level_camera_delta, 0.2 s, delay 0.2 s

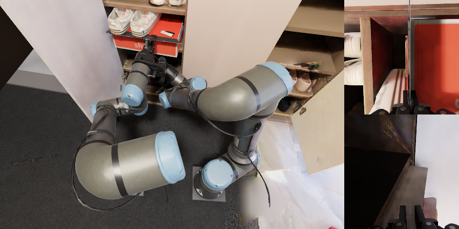R -115 675 725, -79 -45 43, -47 0 -88, 14. L -72 542 685, 23 -4 97, 2 100 4, 4. Camera 1156, 1 87 50, 100 -1 0

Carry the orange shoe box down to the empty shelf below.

R500495500500500500501 L500500500500500500496
